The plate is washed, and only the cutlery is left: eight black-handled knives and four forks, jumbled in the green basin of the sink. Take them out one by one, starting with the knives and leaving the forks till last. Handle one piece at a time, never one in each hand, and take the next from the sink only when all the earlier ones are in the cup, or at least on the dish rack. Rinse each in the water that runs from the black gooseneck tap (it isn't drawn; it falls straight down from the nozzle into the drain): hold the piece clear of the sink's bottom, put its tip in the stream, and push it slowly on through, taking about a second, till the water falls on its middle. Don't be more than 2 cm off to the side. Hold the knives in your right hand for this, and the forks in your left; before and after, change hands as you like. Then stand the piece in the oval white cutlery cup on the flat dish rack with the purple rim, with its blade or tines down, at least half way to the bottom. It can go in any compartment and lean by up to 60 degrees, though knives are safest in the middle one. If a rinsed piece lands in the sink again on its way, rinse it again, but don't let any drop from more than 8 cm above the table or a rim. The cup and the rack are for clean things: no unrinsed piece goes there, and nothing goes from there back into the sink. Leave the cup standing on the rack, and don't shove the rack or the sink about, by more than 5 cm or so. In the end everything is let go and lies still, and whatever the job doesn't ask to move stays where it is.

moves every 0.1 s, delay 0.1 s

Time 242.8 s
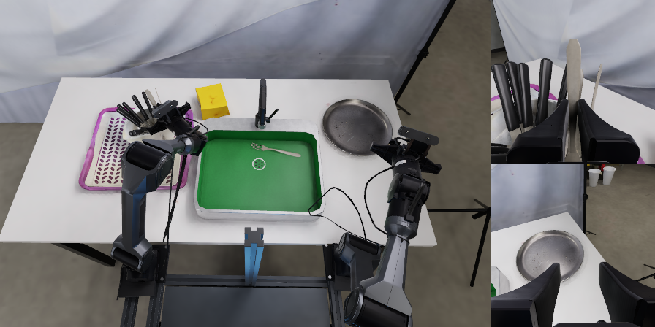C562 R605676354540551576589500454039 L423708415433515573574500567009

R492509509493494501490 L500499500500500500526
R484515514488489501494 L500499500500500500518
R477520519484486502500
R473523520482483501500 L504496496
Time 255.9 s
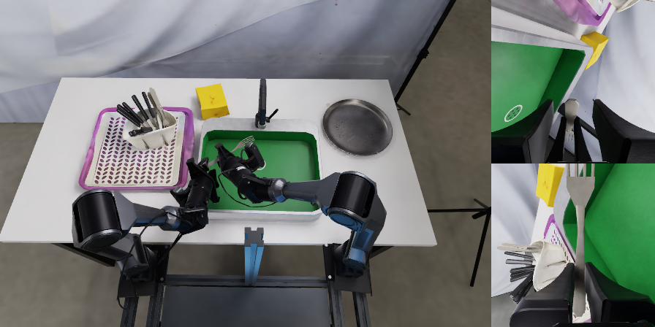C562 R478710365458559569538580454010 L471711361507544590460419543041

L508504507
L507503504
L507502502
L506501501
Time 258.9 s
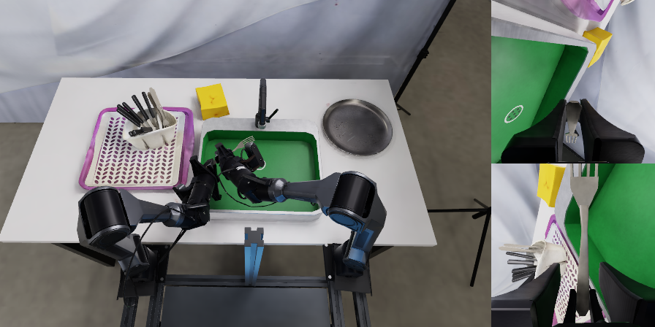C562 R478710365458559569537581454039 L473712363509544589461419544014

R500502498
R500502498
R504498493 L499498496
R507494488 L498496491
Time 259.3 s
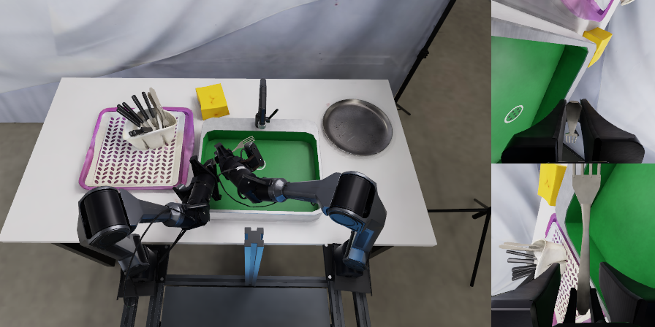C562 R478709365457559569538581455039 L473712363509544589461419544014

R514487480 L496492486500501501490
R519483475 L493488483
R529482483501498498500 L489487490500504506490
R536483493503495497500 L488487497500506509490
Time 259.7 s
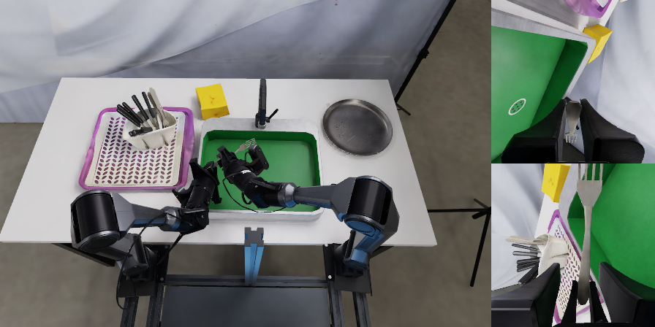C562 R482703357455558568539581457039 L473708358511543589463418544014

R540487503505492495500 L489488502500509512490
R541491510506491495500 L489490505499510513490
R540492513508490493500 L490492507500511513490
R539493513508489492500 L492492507500512513490
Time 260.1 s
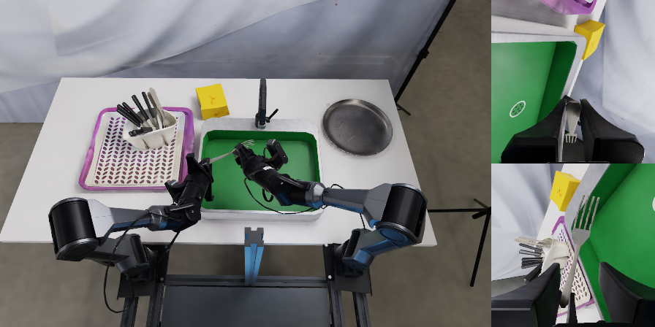C562 R496698360451555567546582466039 L470704360514545588477415547014

R539493512509490491500 L495491507502512513490
R540493511509491490500 L496491507502512513490
R541494510509492488500 L498490508503512512490
R541494509510492487500 L500488509504512512490
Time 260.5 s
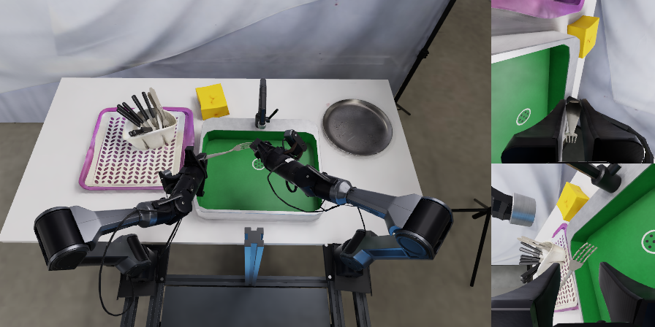C562 R509694364449553568557580481039 L467702363518546587495412548014

R541494508509493486500 L506487511504512512490
R542495507509494486500 L509486512505512512490
R542495505508496484500 L508489508503509508490
R542495504508497484500 L505494504502505504490
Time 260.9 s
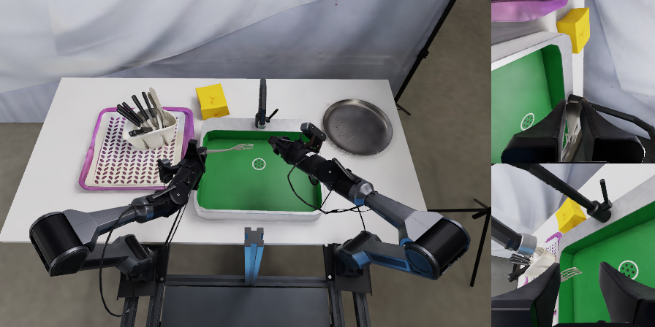C562 R523691367452552570570572495039 L469698367522545587510411544014

R543495503507498483500 L503498501501503501490
R544495503506499482500 L502498500
R544496502505500482500 L502499500
R544495501504501483500
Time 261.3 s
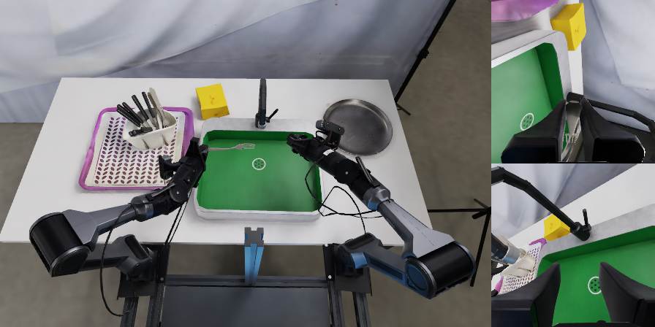C562 R536690368459554574582558502039 L469698367523544587512410543014

R544492501504502483500
R543490501504503482500
R544489500504503482500
R544489500503504483500
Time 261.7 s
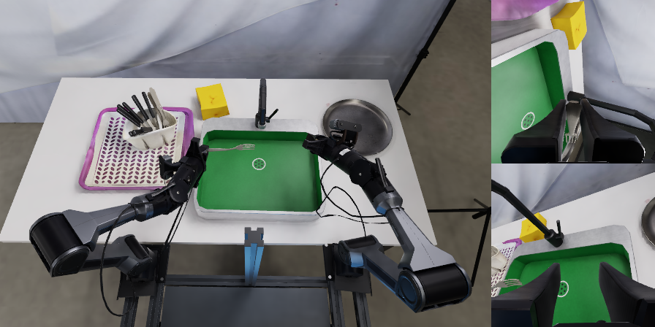C562 R551689368472558577592539504039 L470698367524545586513411543014

R544489498501505483500
R543488497501506484500
R530491499501505489500
R527492499500505491500
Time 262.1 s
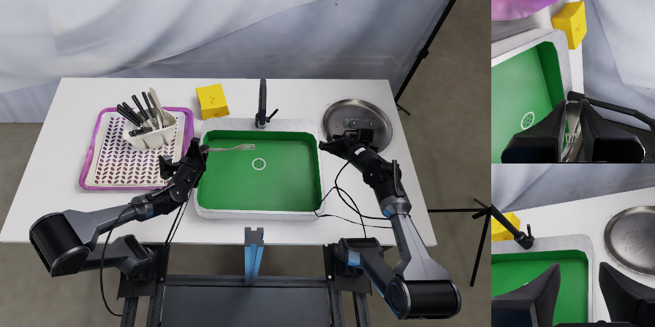C562 R565686367487561578598520500039 L470698367524545586512410543014

R526491498500505491500
R527490498500505491500
R519492499501504495500
R516493500500504496500
